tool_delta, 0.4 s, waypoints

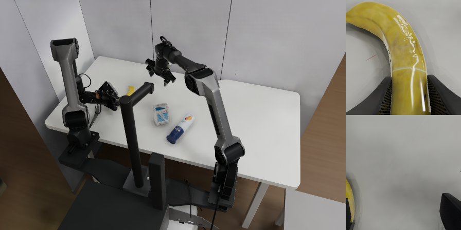R -64 872 1059, -13 95 29, 79 28 -55, 78. L -274 1007 1046, 67 58 47, 58 -1 -81, 29. Camera 1030, 0 73 68, 100 0 0

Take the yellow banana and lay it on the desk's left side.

R500500501500500500502 L499496502501501500537
